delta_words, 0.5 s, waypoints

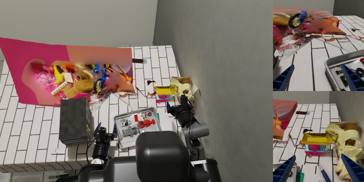R 233 1064 431, -16 57 81, 99 5 17, 90. L -193 1179 323, 8 27 96, 100 -4 -7, 89. Camera 1285, 0 90 43, 100 0 0

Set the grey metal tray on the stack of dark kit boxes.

R left 14 down 37 near 29 tipaway 1 tipleft 3 close 15 L right 7 down 7 away 4 tipaway 0 close 13
